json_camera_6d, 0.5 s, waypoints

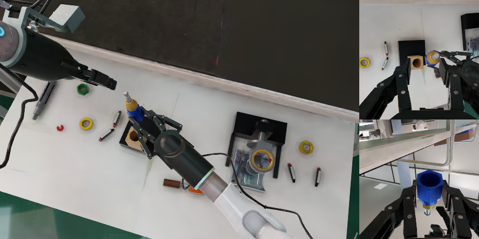R -109 -11 753, -72 -65 24, -69 65 -32, 35. L -171 -83 648, 36 12 92, 89 24 -38, 44. Camera 931, 0 -35 -94
{"right": {"position": [-0.109, -0.011, 0.753], "rotation": [-0.054, 0.391, 0.919, -0.692, 0.649, -0.317], "gripper": 0.035}, "left": {"position": [-0.171, -0.083, 0.648], "rotation": [0.266, -0.964, 0.023, 0.893, 0.238, -0.382], "gripper": 0.044}}

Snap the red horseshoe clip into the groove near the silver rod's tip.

{"right": {"position": [-0.109, -0.011, 0.753], "rotation": [-0.053, 0.392, 0.919, -0.692, 0.649, -0.317], "gripper": 0.000}, "left": {"position": [-0.300, -0.035, 0.779], "rotation": [-0.108, -0.977, 0.185, 0.989, -0.124, -0.081], "gripper": 0.039}}
